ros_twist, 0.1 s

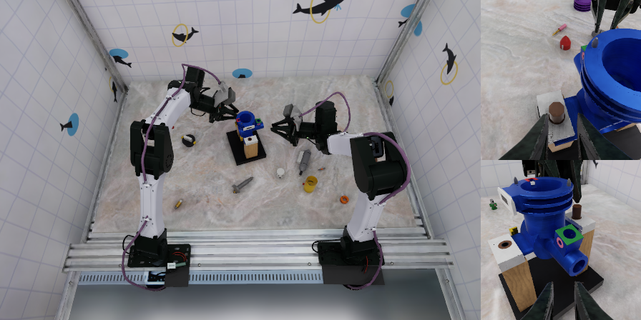R 409 -84 136, 31 92 -24, 95 -32 -1, 16. L 466 54 151, 1 -86 -51, -100 -2 1, 21. Camera -174 2 945, 49 4 -87, 0 -100 -4

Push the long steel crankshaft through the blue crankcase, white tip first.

right_twist: {linear: {x: -0.263, y: 0.019, z: 0.036}, angular: {x: -0.85, y: -0.11, z: 0.55}}
right_gripper: {position: 0.015}
left_twist: {linear: {x: 0.029, y: 0.086, z: 0.060}, angular: {x: -0.01, y: -0.11, z: 0.04}}
left_gripper: {position: 0.020}
